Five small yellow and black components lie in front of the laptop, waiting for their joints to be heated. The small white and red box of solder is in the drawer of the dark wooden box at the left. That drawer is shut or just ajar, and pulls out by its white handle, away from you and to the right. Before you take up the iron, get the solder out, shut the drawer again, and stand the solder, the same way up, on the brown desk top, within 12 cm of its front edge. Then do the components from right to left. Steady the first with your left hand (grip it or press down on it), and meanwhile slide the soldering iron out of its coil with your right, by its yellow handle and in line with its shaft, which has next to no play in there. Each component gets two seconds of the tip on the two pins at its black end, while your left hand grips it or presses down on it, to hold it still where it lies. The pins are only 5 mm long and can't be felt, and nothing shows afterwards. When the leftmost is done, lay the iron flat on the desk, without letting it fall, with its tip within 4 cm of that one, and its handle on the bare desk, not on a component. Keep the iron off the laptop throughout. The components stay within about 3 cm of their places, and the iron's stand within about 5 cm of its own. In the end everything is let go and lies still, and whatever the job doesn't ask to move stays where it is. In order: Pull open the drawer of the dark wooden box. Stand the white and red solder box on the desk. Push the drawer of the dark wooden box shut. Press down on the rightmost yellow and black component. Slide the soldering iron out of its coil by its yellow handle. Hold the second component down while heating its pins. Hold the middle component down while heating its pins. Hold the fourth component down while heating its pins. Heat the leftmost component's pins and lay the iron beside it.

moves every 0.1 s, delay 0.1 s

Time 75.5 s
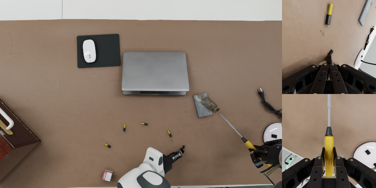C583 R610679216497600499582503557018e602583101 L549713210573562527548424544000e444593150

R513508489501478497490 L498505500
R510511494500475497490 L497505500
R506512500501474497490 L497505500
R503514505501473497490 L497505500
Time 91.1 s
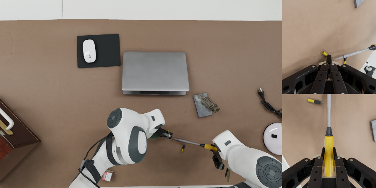C583 R578699215501600499521500598018e611578115 L533713227563575478571433477000e436594166

R499503505 L503507505
R499503505 L503507504
R499502504 L503507504
R499502504 L503507504
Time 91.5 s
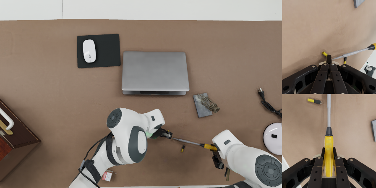C583 R578700215502600499521501598018e611578116 L533713228563575478571433476000e436594166

R499502503 L503505504
R500502502 L504503503
R500502501 L505500503
L504500503
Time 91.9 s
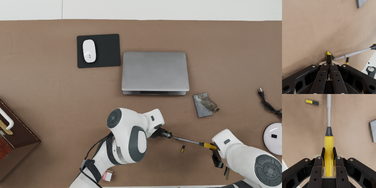C583 R578700216501600500521500598018e611577117 L533714228563575478571434476000e436594167

L504500502
L503500501
hold
hold
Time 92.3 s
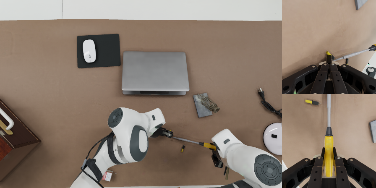C583 R578700216501600500521500598018e610577117 L534714229563575479571434475000e437595167

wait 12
R503495499
R505490498
R510488498
R514486497
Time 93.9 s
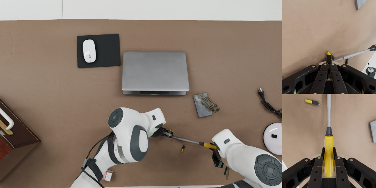C583 R578700216501600500520500598018e611577117 L534714229563575479571434476000e437595167

R511491497 L499488500
R507496498 L499479500
R505500499 L499475499
R505501498 L503473501500505500500
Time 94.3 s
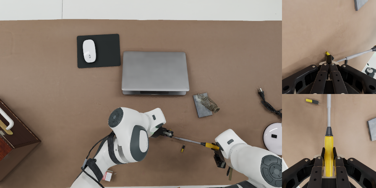C583 R579699216500600500520500598018e612578115 L535713229563575479571433477000e437595167

R504501498 L505474502500508500500
R504500498 L505478502500509500500
R504500499 L503488503500507500500
R504500499 L500497503500506501500
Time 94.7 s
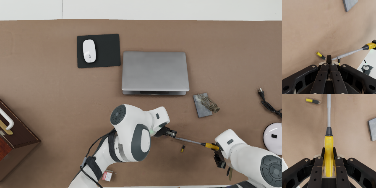C583 R579699216500600500520500598018e612578115 L537708230563574476569433473000e436594167

R504500499 L499502502500504501500
R504500499 L499506502500504501500
R504500499 L499508502500504501500
R504500499 L499508502500504501500
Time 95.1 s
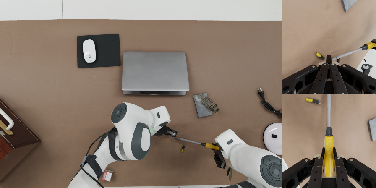C583 R579699216500600500520500598018e612578115 L538708230563574475569433473000e436595167

R504500499 L499508502500504500500
R503499499 L499504503501504500500
R502499500 L500501503501504500500
L500499503501503499500
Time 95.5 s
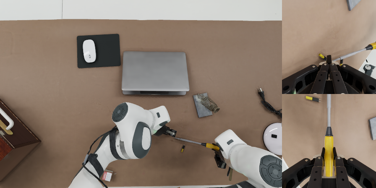C583 R580699216501600500520500598018e611578115 L537711230562575475569433473000e438596168

L500498502501503499500
L500498502501503499500
L500498502501503499500
L500498502501503500500
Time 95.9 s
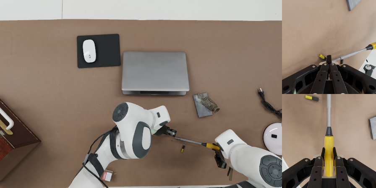C583 R580699216501600500520500598018e611578115 L537711230562574475569433472000e438596168

L499499502
hold
hold
hold
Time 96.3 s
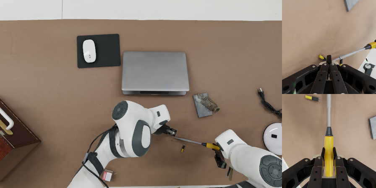C583 R580699216501600500521500598018e611578115 L537710230562574474568433471000e438596168

hold
hold
hold
hold
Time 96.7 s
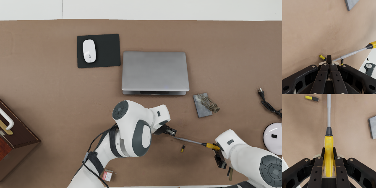C583 R580699216501600500521500598018e611578115 L537711230561575474568433470000e438596169

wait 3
L500501500
L499503499
L499505499
L499507499
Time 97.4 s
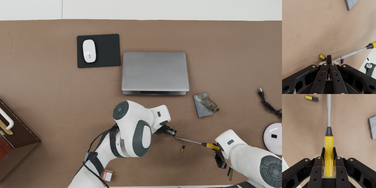C583 R580699216501600500521500598018e611578115 L537711230561575474568434470000e438596168

L499508499
L499508499
R499502501 L499508499
R499504502 L499508500
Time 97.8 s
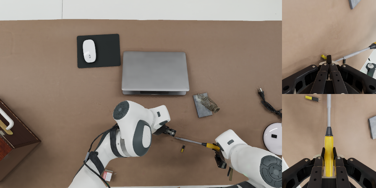C583 R580699216501600500521500598018e611578115 L537713230560575473569434470000e439597169

R499505503 L500506500
R498507503 L500505500
R498507503 L500505500
R498507503 L500505500
R498507503 L500505500
R498507503 L500505500
R498507504 L499505500
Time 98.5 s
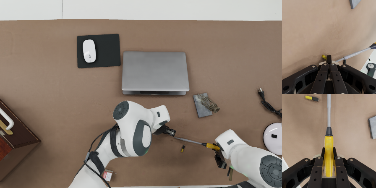C583 R580699216501600500521500598018e611578115 L537713230561575473569434470000e439597169

R498506503 L499505500
R499504502 L498505499
L498505499
L498505499
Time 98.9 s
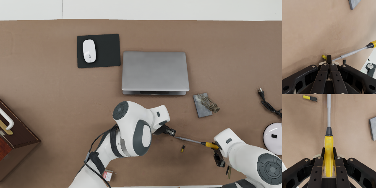C583 R580701217502600500521500598018e610577117 L537713230561574473568433470000e439597169

R499497500 L498505499
R499497500 L498505499
R499498500 L498505499
R500498500 L498505499
L498505499
L498505499
L498505499
L498505499
L498505499
L498505499
L498505499
L498505499
L498505499
L498505499
L498505499
L498505499
L498505499
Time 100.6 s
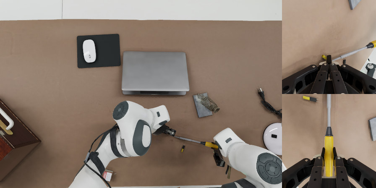C583 R580701217501600500521500598018e610577117 L537713230561574473568433470000e439597169

L498505499
L498505499
L498505499
L498505499
L498505499
L498505499
L498505499
L498505499
R502496498 L498492499
R505491498 L497479499
R504491498 L483475504500496502500
R504493500 L469472508501493504500
R502496501 L469473506500493504500
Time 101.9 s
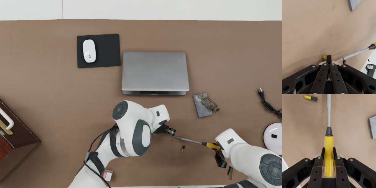C583 R581699216501600499521500598018e611578116 L536712232562575475569434471000e438597169

R497497504 L460476502500492505500
R492496506 L455479501500491505500
R491496506 L459483498500492505500
R480497511 L456484498500491506500
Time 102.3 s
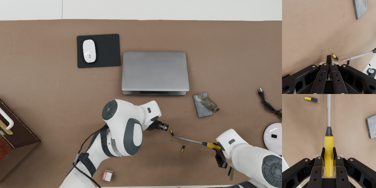C583 R580697217501600500521499598018e612578115 L527710237561577481573436475000e434593167

R471499514 L453484499500491506500
R471502514 L460483497499492505500
R464505517 L458483498499491505500
R459508520497502500490 L457483499500491505500
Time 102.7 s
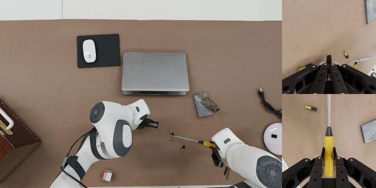C583 R575695219502600502519497598018e611578117 L516710240558580487578440481000e430590165

R454509523497502501490 L464486497500492504500
R453510523497502501490 L473488493499495503500
R458511521497502502490 L483490490498497502500
R463512518497502502490 L490491490
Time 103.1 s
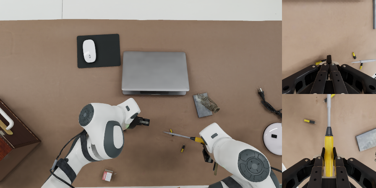C583 R565694223504600502519497598018e608576124 L507711243556582492581443486000e427588163

R467512515497502503490 L493491490
R471511513497502503490 L494491491
R473511511498502503490 L495491492
R476510509498502503490 L496491492
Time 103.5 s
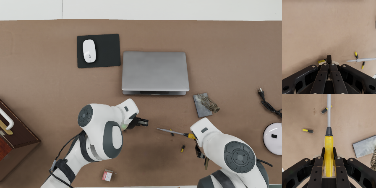C583 R559695227504600501520498598018e604575131 L506712242555583492582444487000e427588163

R477512507498502503490 L496492493
R478514506498502503490 L497493493
R478515506498502503490 L497494493
R479516506498502503490 L498494494
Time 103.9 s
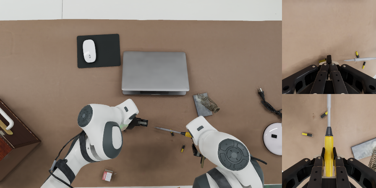C583 R556695228504600502520498598018e603574133 L506712242555583492582444487000e427588163

R482515505498502503490 L498493494
R484513504498502503490 L499493494
R486512504498502503490 L499493494
R486510504498502504490 L499492495
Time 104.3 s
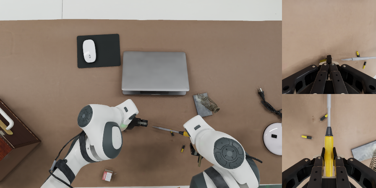C583 R555696229505600501520498598018e602574135 L505712241555583492582444487000e427588163

R487510503498502504490 L499492495
R487510503498502504490 L499492495
R489510503498501502490 L499492495
R493508503 L498492496
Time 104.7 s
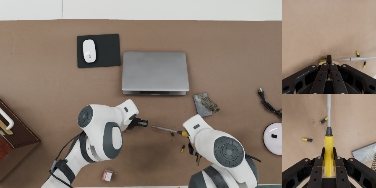C583 R553697229502600501521499598018e601574136 L506712241555583492582444487000e426588163

R496504503 L498493496
R500501502 L497495497
R502498501 L497498498
R503497500
